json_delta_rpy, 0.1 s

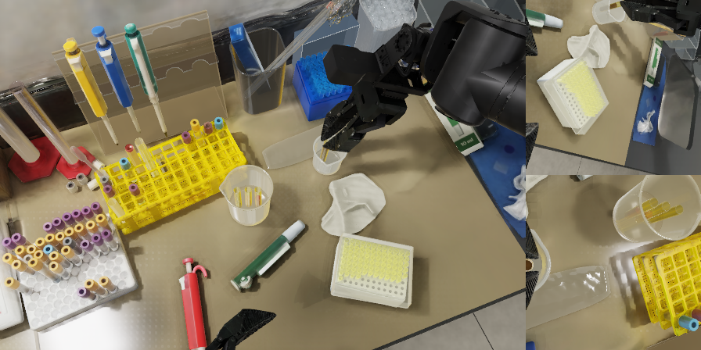R 506 -254 88, 9 44 -89, 98 -20 0, 13. L 211 -58 200, 33 -76 -56, -92 -40 0, 60. Camera 150 2 832, 40 -15 -90, -35 -94 0

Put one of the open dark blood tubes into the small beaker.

{"right": {"rotation": {"roll": 0.0, "pitch": -0.2, "yaw": 0.0}, "grip": 0.22}}
